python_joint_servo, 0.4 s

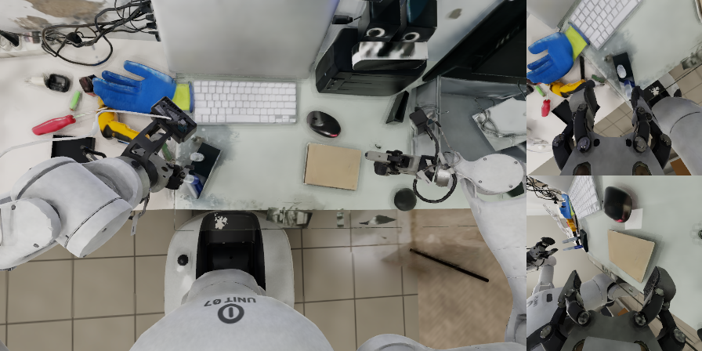R joints 25 -2 -36 -90 50 -9 64, 369 -353 91, 22 75 -62, -9 -62 -78, 116. L joints 24 -40 -38 -131 20 28 -87, 359 113 176, 34 -28 -90, -65 -76 -1, 59. Camera 298 2 733, 4 -12 -99, -1 -99 12
right.servo_j([0.432, -0.029, -0.633, -1.570, 0.879, -0.157, 1.117])
right.gripper.move(0.116)
left.servo_j([0.422, -0.698, -0.656, -2.278, 0.355, 0.486, -1.521])
left.gripper.move(0.059)

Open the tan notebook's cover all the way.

right.servo_j([0.413, 0.013, -0.653, -1.563, 0.942, -0.157, 1.104])
left.servo_j([0.309, -0.685, -0.527, -2.273, 0.281, 0.527, -1.458])
left.gripper.move(0.058)
